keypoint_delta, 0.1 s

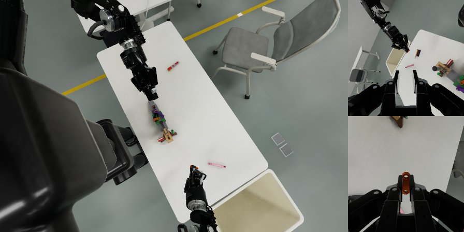R 86 667 -86, 4 77 64, 49 -57 66, 12. L -78 465 183, 39 48 -79, -65 75 14, 27. Camera 846, 0 97 23, 100 0 0

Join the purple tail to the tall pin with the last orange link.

R486486513505477528493488509 L500500500503497499497503501
